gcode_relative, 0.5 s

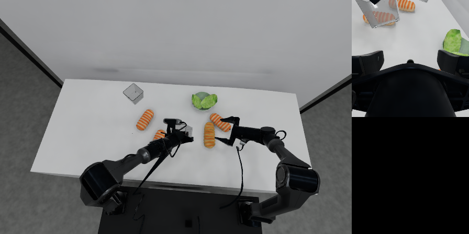R 361 -169 196, 28 76 -58, 96 -27 12, 91. L 324 4 201, 53 -50 -69, 19 86 -48, 3. Camera 51 44 1047, 39 2 -92, 7 -100 1

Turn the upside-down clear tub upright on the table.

T1 G91 G1 X30.4 Y-34.1 Z-35.0 A-4.1 B4.7 C-9.4 S89.8
T2 G91 G1 X22.0 Y-9.9 Z-24.3 A14.1 B3.3 C-0.4 S0.0
